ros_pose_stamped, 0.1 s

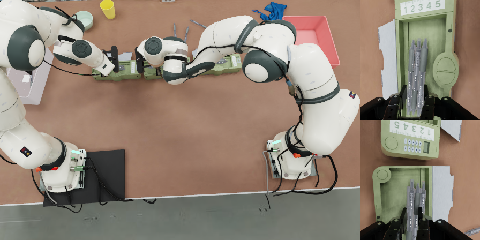R 466 78 46, 38 4 -93, 92 7 38, 22. L 472 343 48, 38 0 -92, -92 -1 -38, 32. Camera -247 -3 1105, 35 -2 -94, -5 -100 0
right_pose: {position: {x: 0.4660, y: 0.0780, z: 0.0464}, orientation: {x: 0.667, y: 0.719, z: 0.146, w: 0.127}}
right_gripper: {position: 0.0221}
left_pose: {position: {x: 0.4725, y: 0.3433, z: 0.0479}, orientation: {x: -0.696, y: 0.691, z: -0.138, w: 0.138}}
left_gripper: {position: 0.0322}

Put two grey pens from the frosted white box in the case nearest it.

right_pose: {position: {x: 0.4745, y: 0.0760, z: 0.0410}, orientation: {x: 0.669, y: 0.718, z: 0.141, w: 0.129}}
right_gripper: {position: 0.0219}
left_pose: {position: {x: 0.4839, y: 0.3442, z: 0.0442}, orientation: {x: -0.694, y: 0.694, z: -0.134, w: 0.135}}
left_gripper: {position: 0.0325}
